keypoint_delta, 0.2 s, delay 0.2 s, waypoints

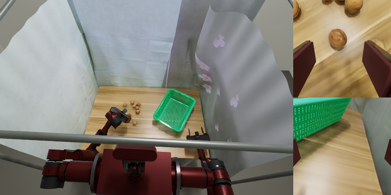R 404 1290 466, 5 37 93, 97 -25 5, 92. L -149 1290 589, 28 88 39, 81 0 -58, 50. Camera 1393, 1 86 51, 100 -2 0

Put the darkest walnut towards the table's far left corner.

R500500500 L519584532502501498494499502
